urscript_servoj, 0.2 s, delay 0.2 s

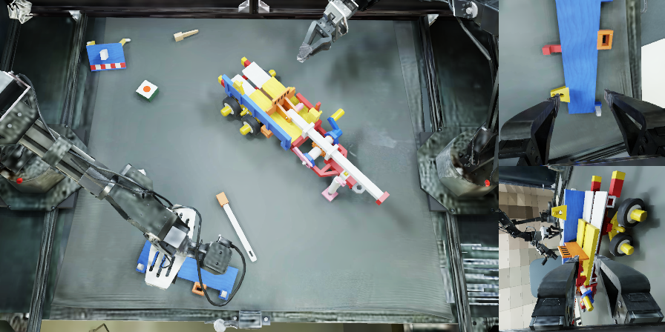R joints -60 24 15 69 83 -49, 222 -106 132, -58 73 -35, 34 -16 -92, 19. L joints -30 12 18 -5 58 -12, -202 156 58, -8 3 -100, -96 28 8, 59. Camera -362 5 993, 35 0 -93, 1 -100 0
servoj([-1.0542, 0.4262, 0.2666, 1.2127, 1.4502, -0.8634]) # right
rq_move(176) # right
servoj([-0.5235, 0.2028, 0.3122, -0.0884, 1.0130, -0.2109]) # left
rq_move(3) # left

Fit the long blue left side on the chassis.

rq_move(175) # right
servoj([-0.5234, 0.2138, 0.3225, -0.0905, 0.9889, -0.2032]) # left
rq_move(1) # left
